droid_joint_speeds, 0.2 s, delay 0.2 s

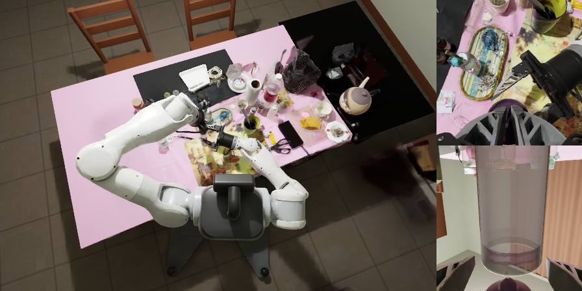R joints -75 -66 46 -90 -151 11 -36, 380 127 169, 26 96 8, -97 26 0, 59. L joints 118 42 -128 -119 -122 53 0, 380 125 311, 25 -28 -93, -75 -66 0, 5. Camera -47 52 1272, 31 0 -95, 3 -100 1

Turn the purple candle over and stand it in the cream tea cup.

[-0.02, 0.00, 0.02, -0.04, 0.03, -0.04, 0.00, 0.39, 0.00, 0.00, 0.00, 0.00, 0.00, 0.00, 0.00, 1.00]
